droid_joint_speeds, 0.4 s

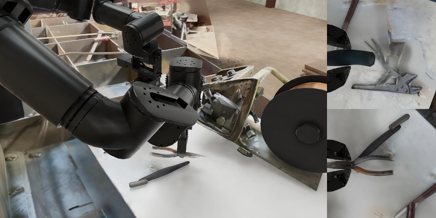R joints -49 -35 64 -86 36 -8 84, 449 -151 54, 0 0 -100, 60 80 0, 18. L joints -76 14 -90 -77 -117 -87 7, 434 87 67, -1 11 -99, 91 40 4, 38. Camera 66 -740 641, 40 75 -52, 88 -47 0

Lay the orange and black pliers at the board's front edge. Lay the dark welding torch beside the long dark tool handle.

[-0.09, -0.25, 0.14, -0.09, -0.07, -0.48, -0.14, 1.00, 0.32, -0.11, 0.47, 0.58, 2.09, 0.09, -2.45, 1.00]
